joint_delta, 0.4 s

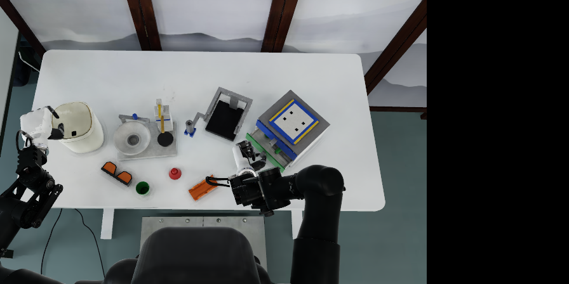R joints 86 -8 -43 89 -123 37 -28, 439 -215 54, 23 -74 -64, 48 65 -59, 16, tips -54 128 175, -63 170 193, -61 125 142, -81 131 131, -100 135 121. L joints -28 54 -52 -91 95 3 37, 505 414 186, 55 -33 -77, 82 40 41, 15, tips 44 113 194, 51 159 205, 49 121 147, 71 121 140, 92 120 134. Camera 59 -41 1165, 36 -1 -93, 0 -100 1

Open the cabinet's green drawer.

R475508549527500565478484 L500500500500500500500498t500500500i500500500
